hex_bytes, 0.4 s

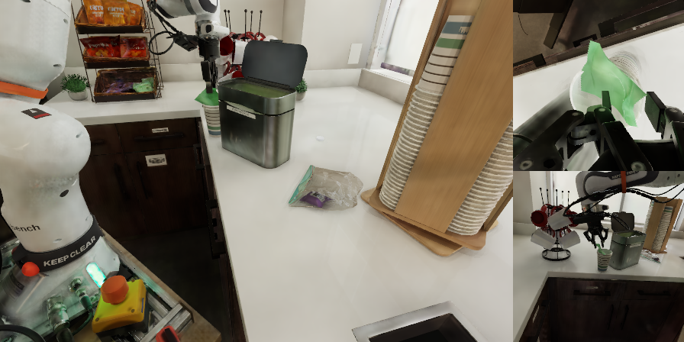R -162 249 928, 2 95 -32, 10 32 94, 39. Camera 406, 1 54 84, 100 -2 0

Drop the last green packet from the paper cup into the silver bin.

8018078008008008008D7
